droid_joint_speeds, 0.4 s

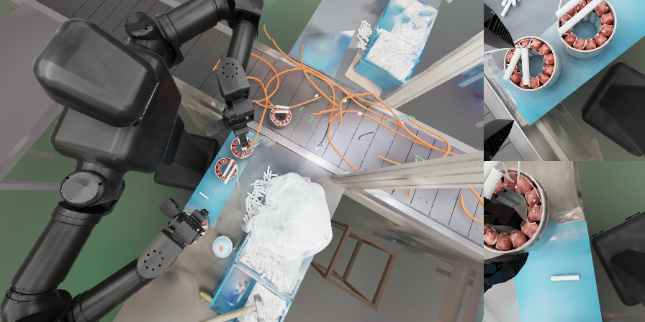R joints 105 -80 -85 -142 25 -18 72, 221 -308 55, 2 0 -100, 44 90 1, 31. L joints 83 134 79 -139 -2 36 -81, 307 85 112, 0 0 -100, -55 84 0, 94. Camera 371 -159 825, -4 18 -98, 98 21 0

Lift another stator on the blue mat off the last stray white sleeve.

[0.00, 0.31, -0.02, 0.09, 0.05, -0.39, -0.15, 1.00, 0.00, 0.00, 0.00, 0.00, 0.00, 0.00, 0.00, 0.00]
